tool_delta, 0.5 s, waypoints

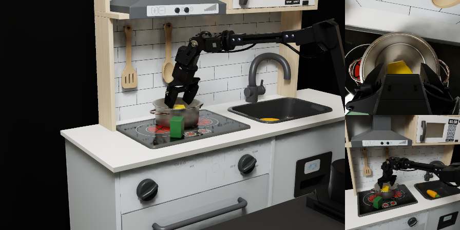R 16 292 1175, -27 91 30, 73 -1 68, 55. Camera 355, 0 27 96, 100 0 0

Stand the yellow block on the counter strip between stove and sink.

R485498525501500498501
